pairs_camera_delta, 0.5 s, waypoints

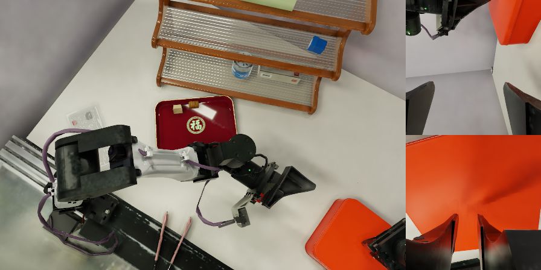R 404 267 617, 20 10 98, 60 77 -20, 22. L 221 121 600, 83 55 -3, -10 20 98, 86. Camera 761, 0 -27 -96

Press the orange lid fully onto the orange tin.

R: position x=-4 y=+6 z=+5 rotation rx=-1.4 ry=-1.2 rz=+0.9 grip=+1 | L: position x=+0 y=+0 z=+0 rotation rx=-0.1 ry=-0.2 rz=-0.5 grip=-1
